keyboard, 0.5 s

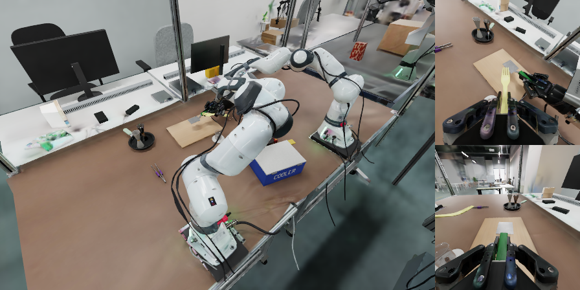R -87 865 1201, -76 41 -50, -54 1 84, 20. L 1 784 1087, -52 82 24, 15 -20 97, 15. Camera 964, 0 70 72, 100 0 0

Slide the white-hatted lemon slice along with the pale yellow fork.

R> a23 f36 s4 e3 x20 L> a59 f15 s2 k3 q1 j3 x15
